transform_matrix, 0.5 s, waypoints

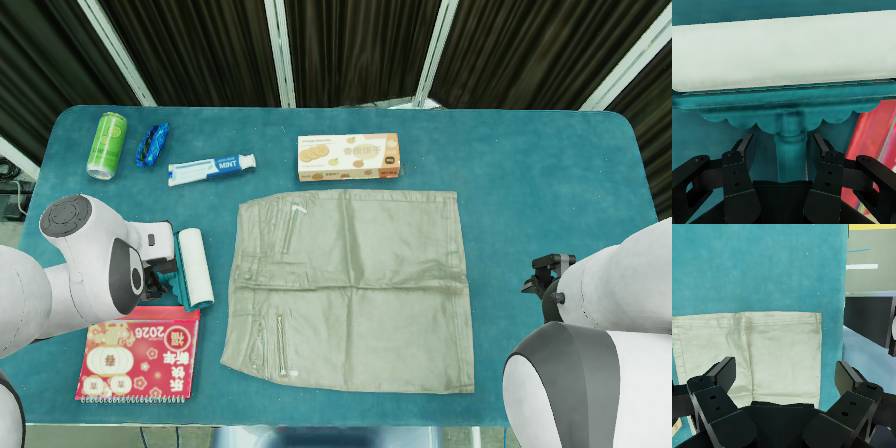R 333 -260 322, 1 -1 -100, -100 3 -1, 85. L 445 362 17, 0 -1 -100, -96 -27 0, 50. Camera 242 -4 885, 36 1 -93, 5 -100 1
right matrix: -0.027 -1.000 0.014 0.333 -1.000 0.027 -0.013 -0.260 0.013 -0.014 -1.000 0.322; gripper: 0.085
left matrix: 0.270 -0.963 0.002 0.445 -0.963 -0.270 -0.008 0.362 0.008 0.001 -1.000 0.017; gripper: 0.050

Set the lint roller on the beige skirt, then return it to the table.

left matrix: 0.313 -0.950 0.001 0.443 -0.950 -0.313 -0.010 0.366 0.010 0.002 -1.000 0.019; gripper: 0.000
